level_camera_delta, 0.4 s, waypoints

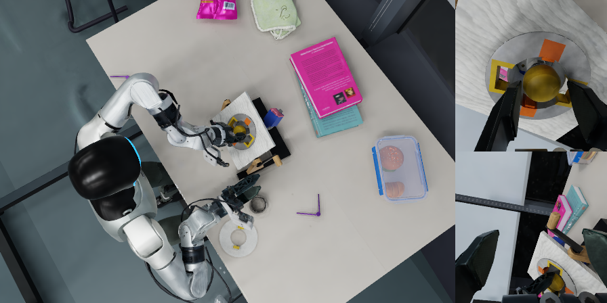R 78 1013 160, 83 -2 55, 11 99 -13, 83. L 27 1084 323, 59 74 31, -75 36 56, 45. Camera 1229, 0 97 24, 100 0 0

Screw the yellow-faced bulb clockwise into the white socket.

R500500500500500500501 L503492496453446474499
